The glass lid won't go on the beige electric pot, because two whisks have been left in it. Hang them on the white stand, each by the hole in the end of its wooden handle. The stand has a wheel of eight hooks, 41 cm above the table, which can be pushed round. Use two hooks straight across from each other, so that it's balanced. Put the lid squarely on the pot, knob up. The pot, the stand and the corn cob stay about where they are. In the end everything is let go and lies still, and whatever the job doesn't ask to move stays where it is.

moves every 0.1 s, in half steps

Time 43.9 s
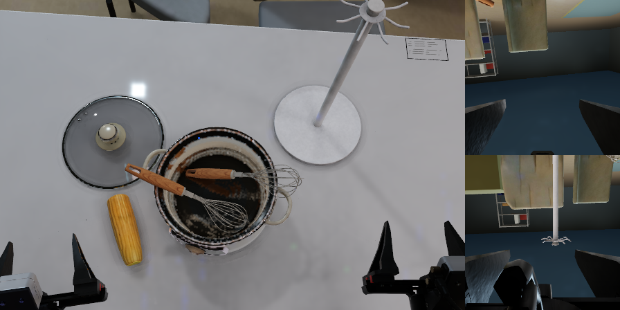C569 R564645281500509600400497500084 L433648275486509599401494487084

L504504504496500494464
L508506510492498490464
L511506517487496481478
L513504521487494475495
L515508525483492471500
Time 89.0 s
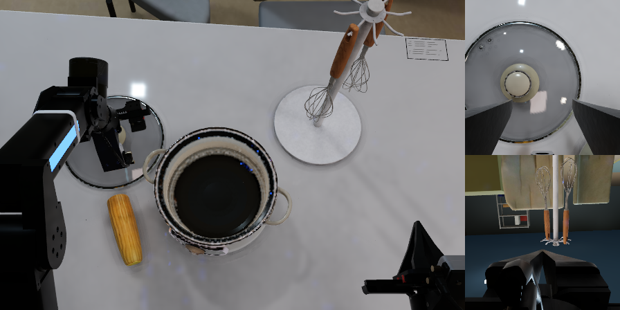C569 R564645280500510600400496500000 L438702344497595531598496520068

L470524499490490504500
L478520501494494502500
L482514503496494502500
L484510503
L488506503498496502500
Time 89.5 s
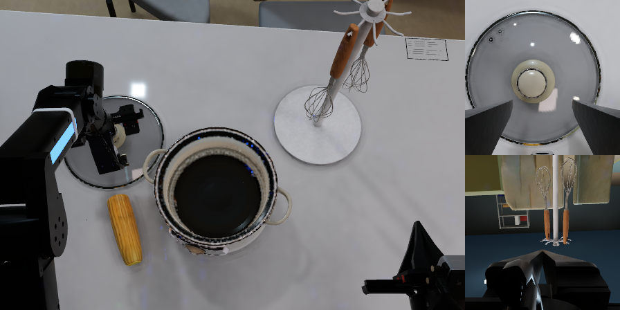C569 R564645280500510600400496500000 L433708343494597525597499524068

L488504503
L488504503498496502500
L488504503
L488504503498496502500
L492500504
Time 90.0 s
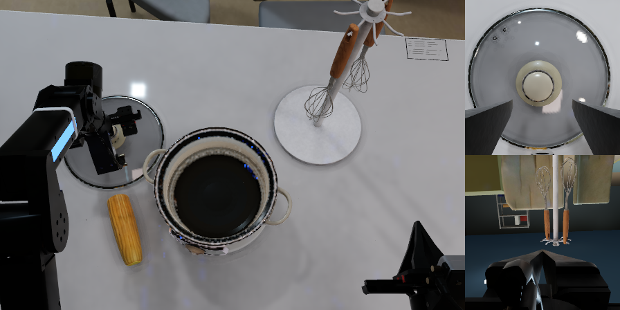C569 R564645280500510600400496500000 L431711343492597523597501526068

L496494504
L498492504
L498492504
L498492504
L498492504
L498494504
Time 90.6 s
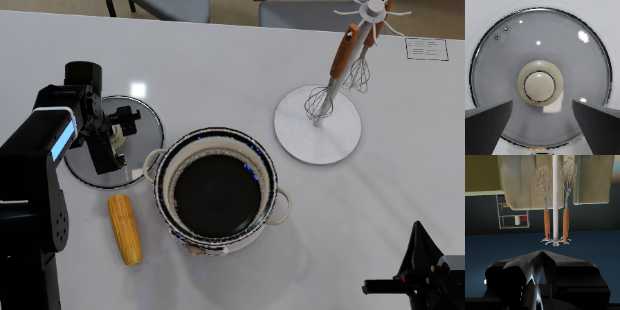C569 R564645280500510600400496500000 L431711343492597523596502526068

L500494504
L500494502
hold
hold
hold
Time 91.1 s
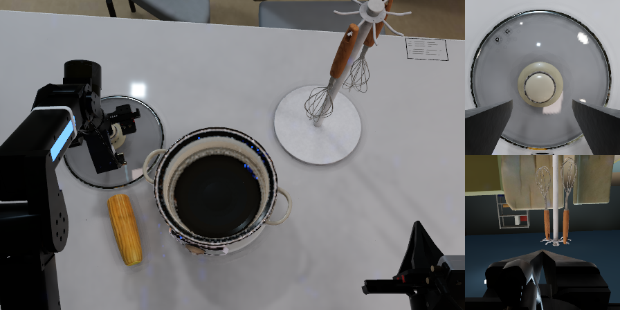C569 R564645280500510600400496500000 L431710344492597523596501527068

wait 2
L500510504
L498520508
L498528508
L496532504
L498528506
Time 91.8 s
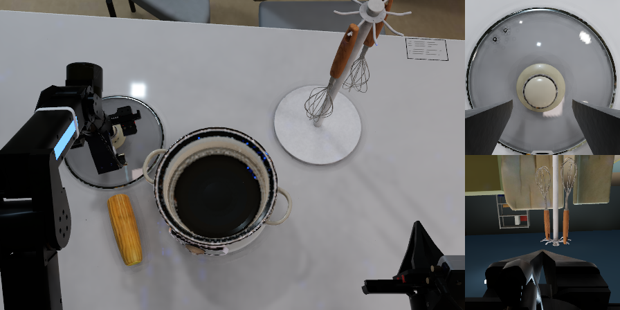C569 R564645280500510600400496500000 L430714345492597523596502527068

L498516506
L500516504
L500518506
L500522506
L500522504
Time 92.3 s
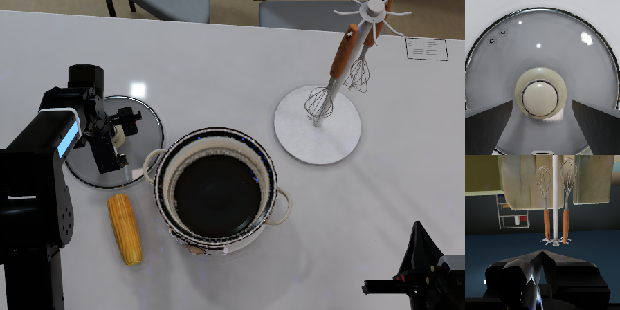C569 R564645280500510600400496500000 L430717346492597523596501527068

L500518502
L500512502
L500508502
L500506502
L500508500
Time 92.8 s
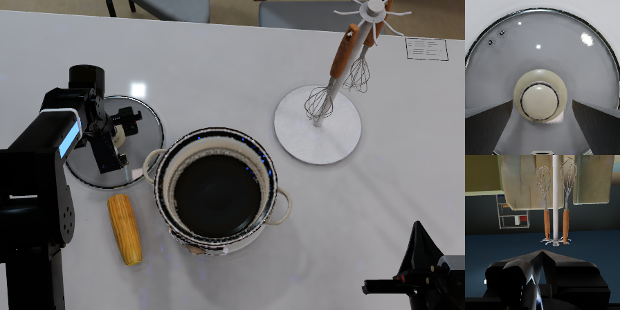C569 R564645280500510600400496500000 L430718346492597523596501527068

L500508498
L500506498
hold
hold
hold
hold
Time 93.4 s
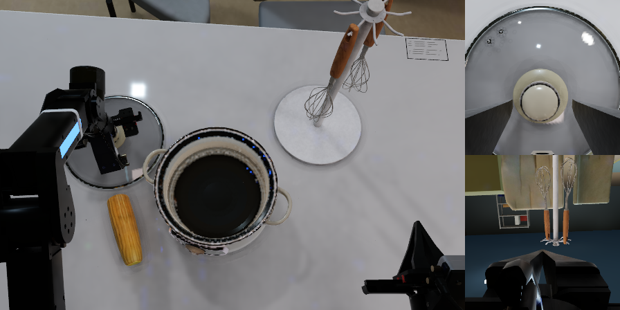C569 R564645280500510600400496500000 L430718346492597523596501527068

L500502500500500498460
L500500500500500498460
L500500500500500498460
L504500500500502498460
L504500500500502498460
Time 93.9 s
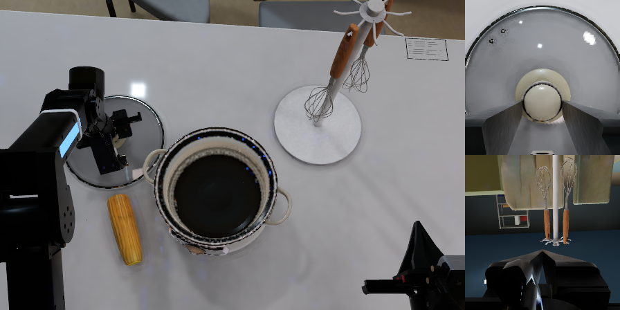C569 R564645280500510600400496500000 L430719346492597523596502527043

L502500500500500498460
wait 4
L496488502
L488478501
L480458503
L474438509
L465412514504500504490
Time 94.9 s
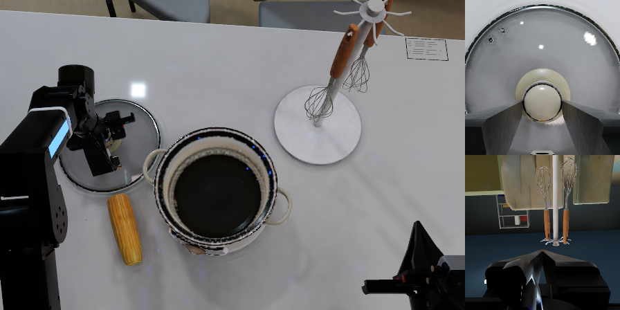C569 R564645280500510600400496500000 L427715343496598518596499527043

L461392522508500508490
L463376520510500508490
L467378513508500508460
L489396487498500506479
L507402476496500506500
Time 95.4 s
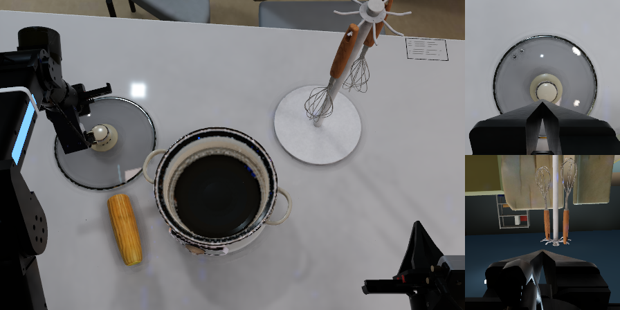C569 R564645280500510600400496500000 L422689347494597524596499527000

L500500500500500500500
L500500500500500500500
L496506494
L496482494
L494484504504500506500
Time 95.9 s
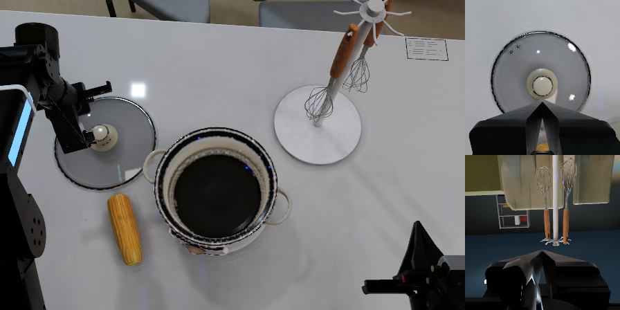C569 R564645280500510600400496500000 L424688345497597523596497527000

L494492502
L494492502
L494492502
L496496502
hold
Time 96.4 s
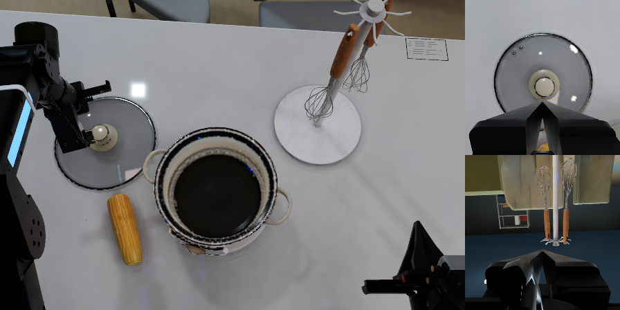C569 R564645280500510600400496500000 L423687346495597524596499527000

hold
hold
hold
L500514500500498500540
L502530498500498502540
L504552496500498502540
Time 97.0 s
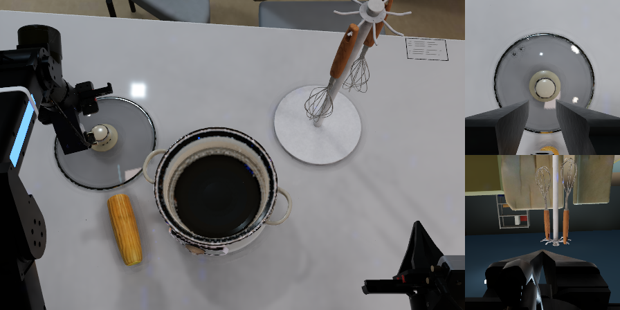C569 R564645280500510600400496500000 L423690346494597524596500527036

L506564496500496502538
L504566498500496502525
L502560498500496504511
L502548498
L502530498
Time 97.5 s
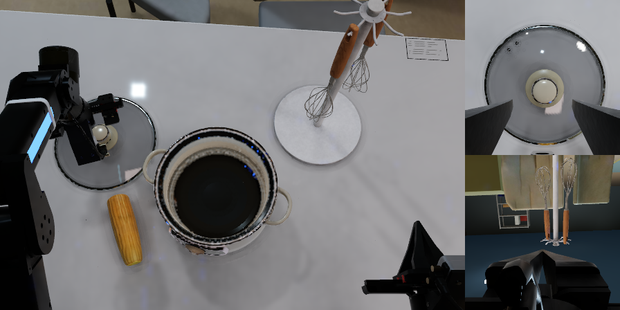C569 R564645280500510600400496500000 L424702345491597524596502528068

L502526496500496500500
L500528496
L500530496
L500528496
L500524494498496500500
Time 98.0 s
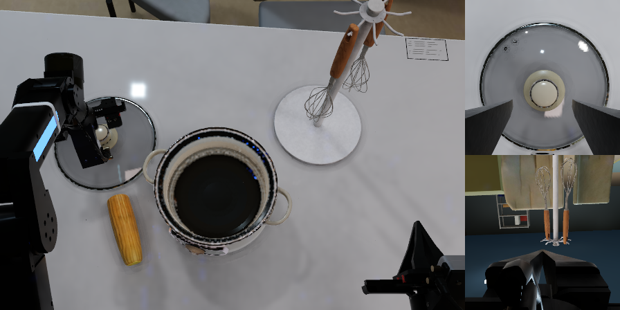C569 R564645280500510600400496500000 L424706345490596525596502529068

L502524494
L502526494
L502522494
L500516494
L500510496
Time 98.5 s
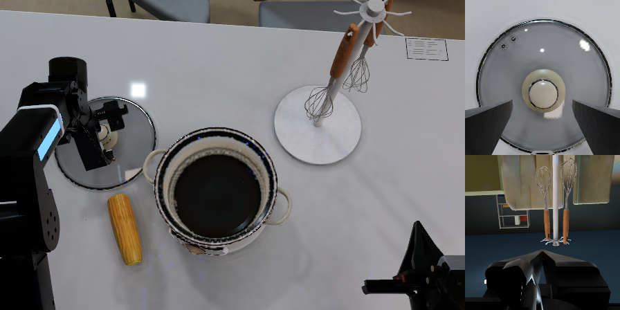C569 R564645280500510600400496500000 L425708345490596525596502529068

L500510494
L500510494
L500508496
L500504498
hold
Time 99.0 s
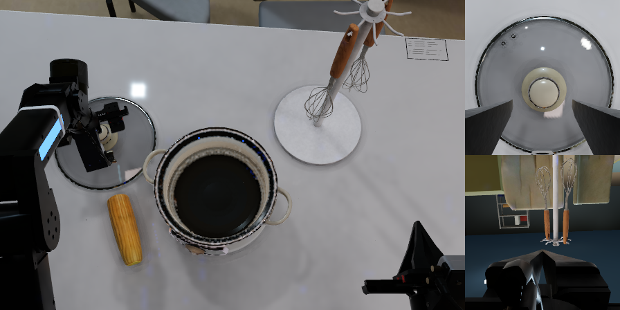C569 R564645280500510600400496500000 L425709344490597524595502530068

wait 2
L502512500
L504522500498500502500
L504530500
L502526502
L500518506
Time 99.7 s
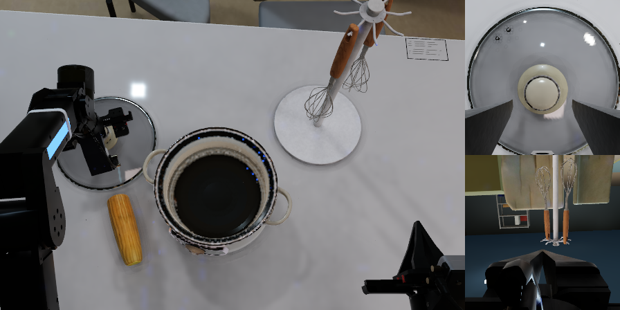C569 R564645280500510600400496500000 L425715344489597523595503530068

L500508506
L498508506
L498510508
L498514508
L498514506
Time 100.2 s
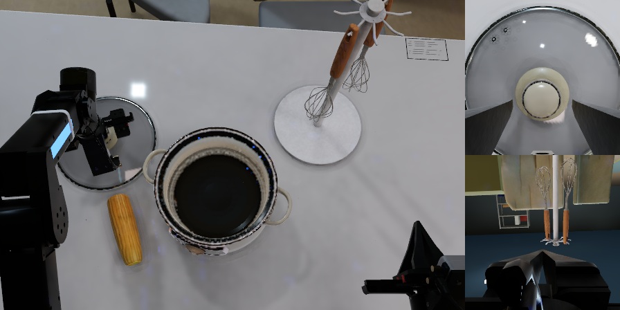C569 R564645280500510600400496500000 L425718345489597523595503530068

L500510506
L500504504
hold
hold
hold
L500498502500500500460
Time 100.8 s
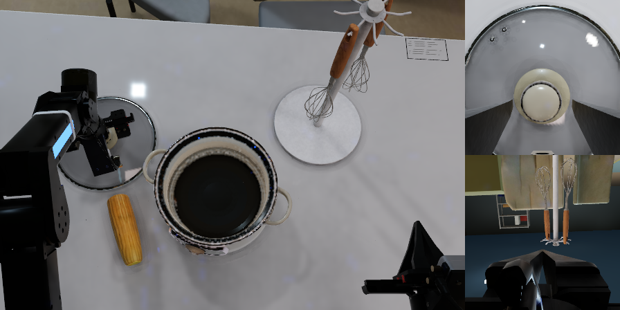C569 R564645280500510600400496500000 L425719345489597523595503530061

L500498502500500500460
L500500500498500500460
L500502498498500498460
L500500498500500498460
L500500500500500498460
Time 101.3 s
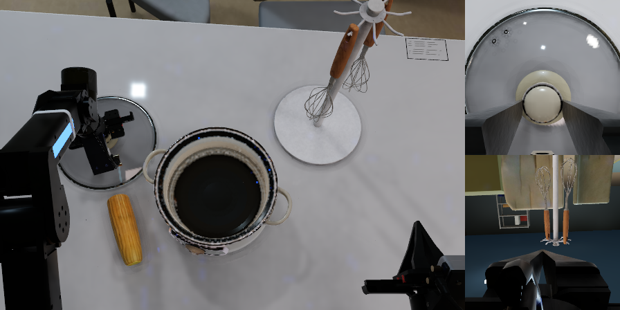C569 R564645280500510600400496500000 L425719346489597523595504530043

hold
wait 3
L498494500
L496486500
L492468502
L490454506
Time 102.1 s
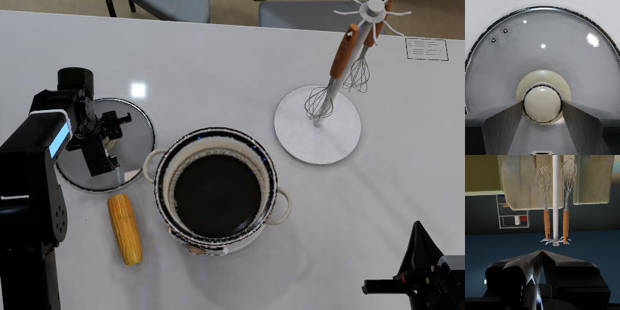C569 R564645280500510600400496500000 L424718344490597520595503531043

L487430511
L483408519506502504490
L483386523510502506490
L485378521510502506490
L500376510508502506490
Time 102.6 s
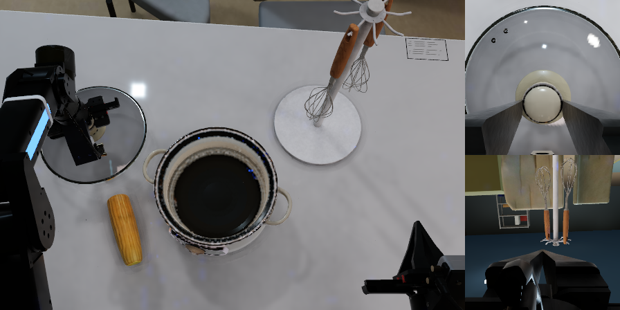C569 R564645280500510600400496500000 L422701344492598519595502531043

L512374501506502504490
L534382490506500504490
L553392484508500504490
L561418481508500506490
L563440479506500506490
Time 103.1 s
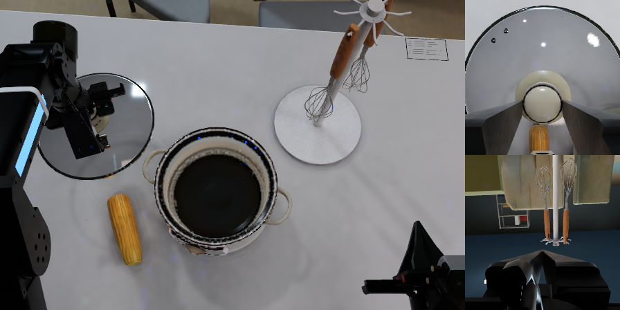C569 R564645280500510600400496500000 L433681339492598519596502529043

L553452482506498506490
L553458482508498506490
L551460482510496506490
L553462484510498506490
L557468486510498504490
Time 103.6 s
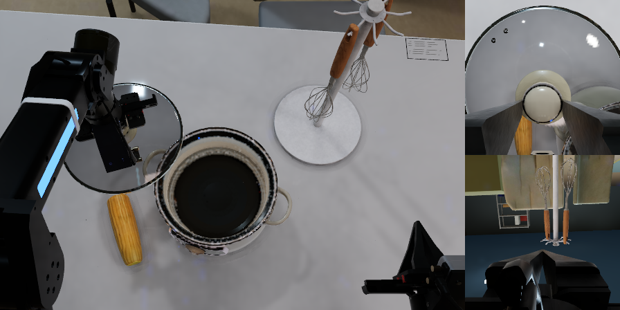C569 R564645280500510600400496500000 L447677331492598518596503529043

L561472485512498505490
L555474484512498505490
L555476484512498507490
L557478484512498507490
L555482486510496504490
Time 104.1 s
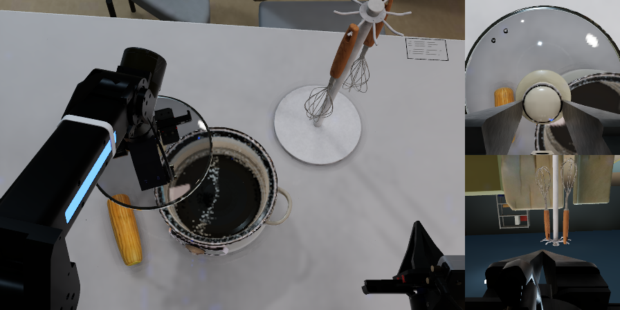C569 R564645280500510600400496500000 L462677323491598518596504529043

L557484484510496502490
L561486483512498505490
L555484484512498505490
L555486486512498505490
L557488486512496503490
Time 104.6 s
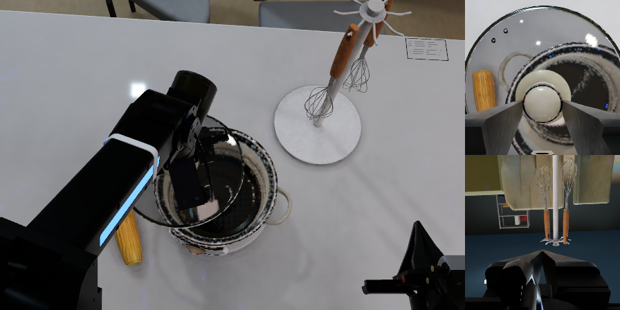C569 R564645280500510600400496500000 L477680316490598518596504529043

L551488486512496503490
L532484497512498503490
L526482501512498503490
L524482503512498503490
L524484501512498505490
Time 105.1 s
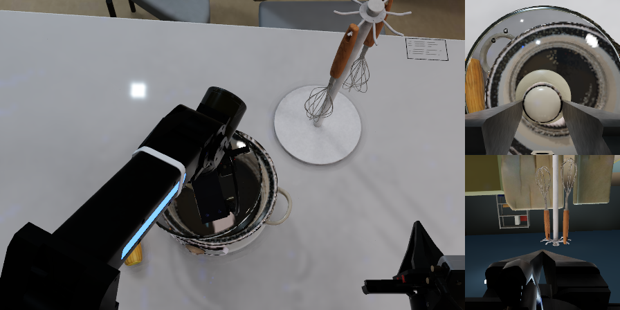C569 R564645280500510600400496500000 L485681311490598518595505530043

L522484503512498503490
L520484505510498502490
L514484507510498502490
L512484509510498502490
L512486509510498502490
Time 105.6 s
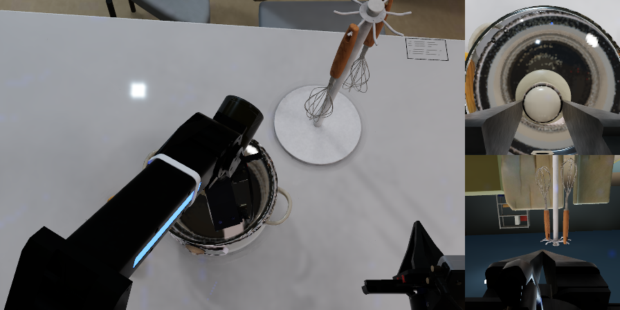C569 R564645280500510600400496500000 L489682309490598519595504530043

L512486509510500502490
L510486508510500502490
L506486510510500502490
L501484514510498502490
L499484514510500502490
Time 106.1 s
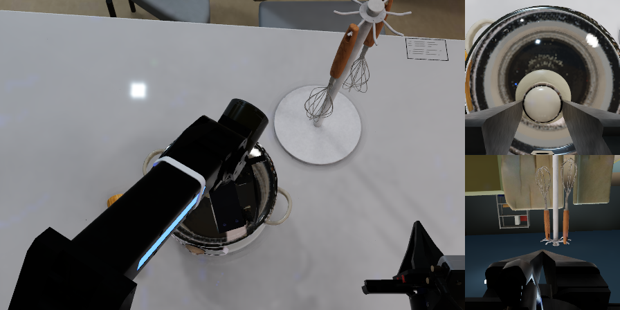C569 R564645280500510600400496500000 L491682308490598519595504530043

L499484514510500502490
L499484516510500502490
L499484512508500502490
L502486508
L502490506
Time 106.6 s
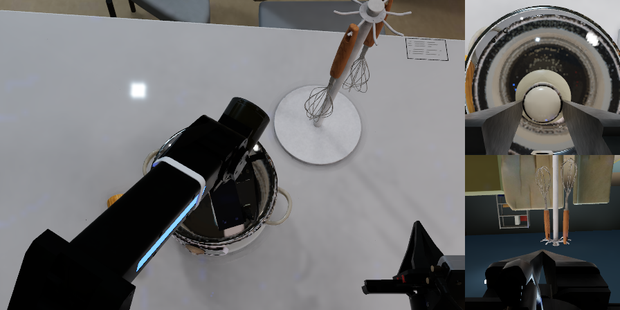C569 R564645280500510600400496500000 L490681310488597522595505530043

L502494502
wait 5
L502502500
L504506500496500498490
L504506498
L506512496494500496490
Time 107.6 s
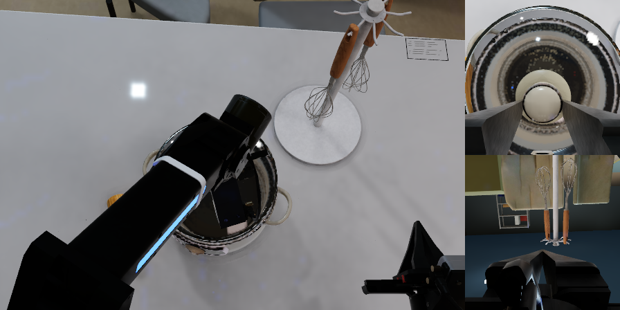C569 R564645280500510600400496500000 L491680310489597523595504530043

L504514494494500498490
L504514494494500498490
L502510496
L502510496
L502508496
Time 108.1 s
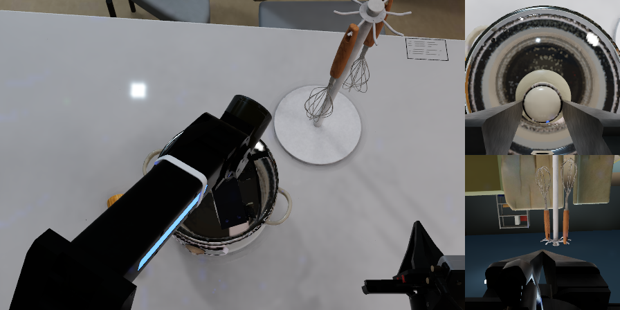C569 R564645280500510600400496500000 L492681310490597521595503530043

L502508496
L502506498
L502504498
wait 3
L498506500
L498512498
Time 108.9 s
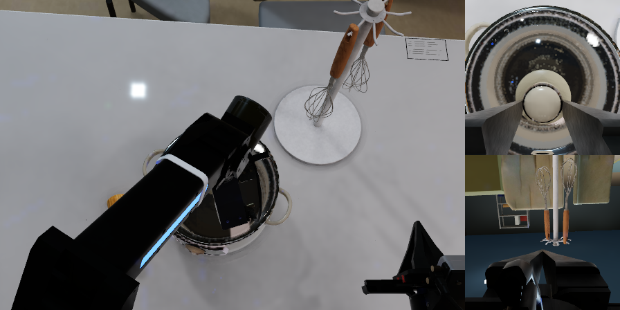C569 R564645280500510600400496500000 L492682309490598520595503530043

L498516498
L500516498
L500514500
L498514498
L500512498
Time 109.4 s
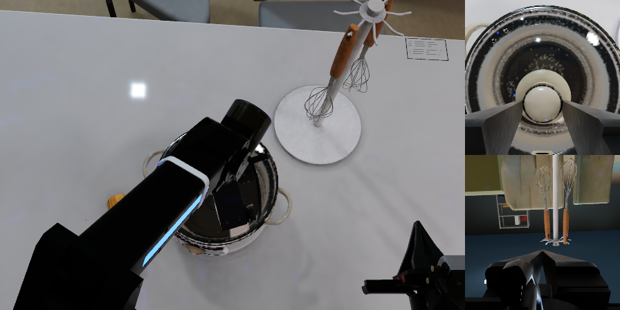C569 R564645280500510600400496500000 L492684310490597521595503530043

L500510496
L500510496
L500508496
L502508494
L502510494
L500508496
L502508496
L502508496
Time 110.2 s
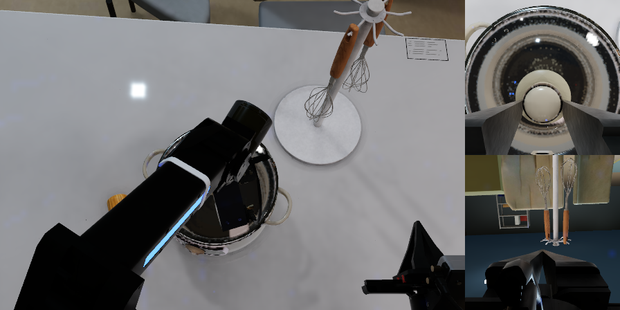C569 R564645280500510600400496500000 L492684310490597521595503530043

L502504498498500500528
L502502500500500502528
L502498498500500502524
L498488498500500504506
L494466496
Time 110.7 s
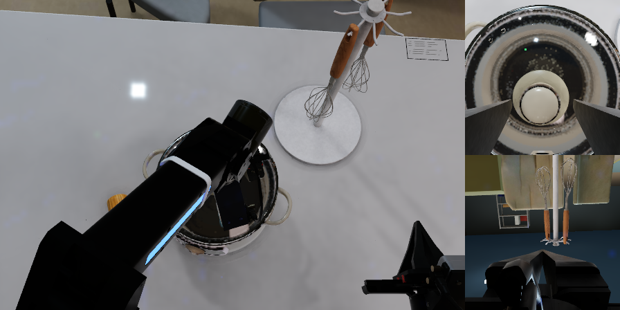C569 R564645280500510600400496500000 L493684310490597521595503530070

L492448490
L471418487
L450400488
L420410492
L398428497
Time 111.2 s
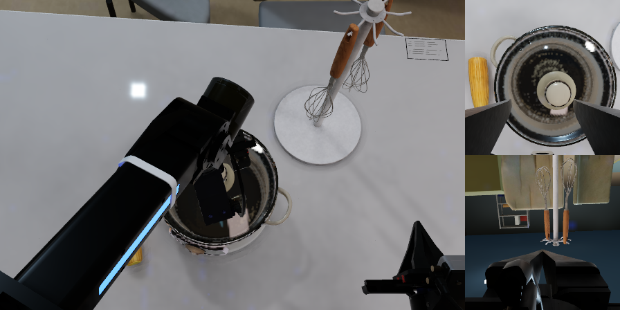C569 R564645280500510600400496500000 L483666309491597522595502531070

L402454498
L414468498
L428478499
L452484496
L460486496
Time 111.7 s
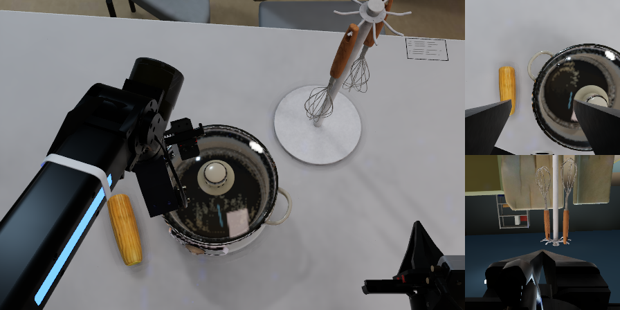C569 R564645280500510600400496500000 L466660310490597522595503531070

L460488496
L462490496
L464490496
L474490495
L478490495
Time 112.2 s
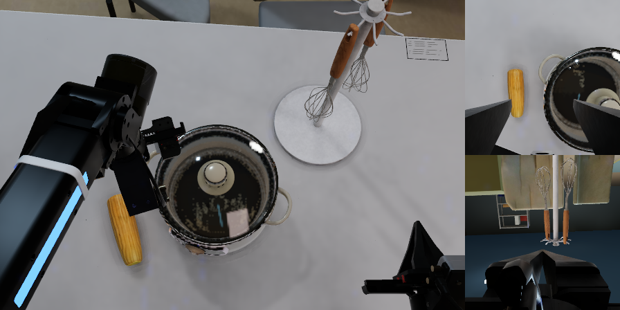C569 R564645280500510600400496500000 L460659310490597521595503531070

L478492497
L478492497
L480492495
L482492495
L486492495
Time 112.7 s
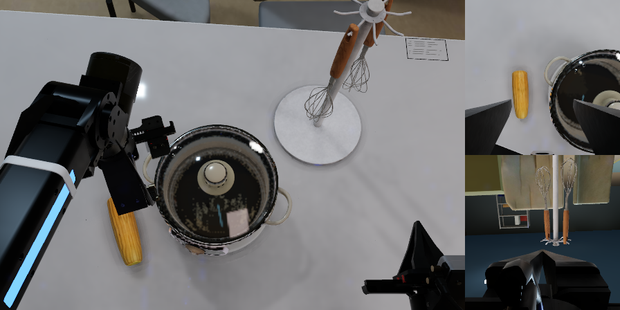C569 R564645280500510600400496500000 L456659311490597521595503530070

L490494496
L494494494
L496494494
L496494494
L496494496
L496494498
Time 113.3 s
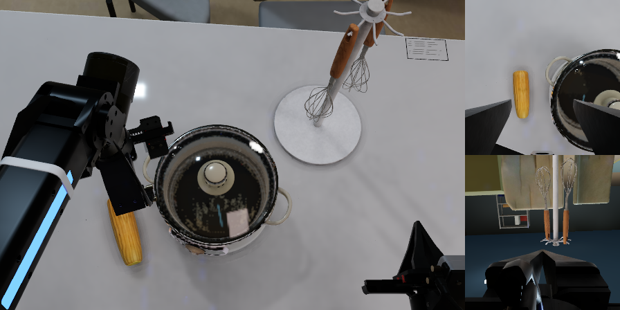C569 R564645280500510600400496500000 L456658310490597521595503530070

L496496498
L498496500
L498498500
hold
hold
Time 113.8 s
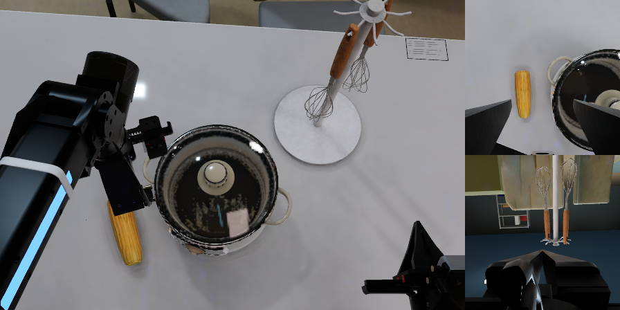C569 R564645280500510600400496500000 L455658310490597521595504530070

hold
hold
hold
hold
hold
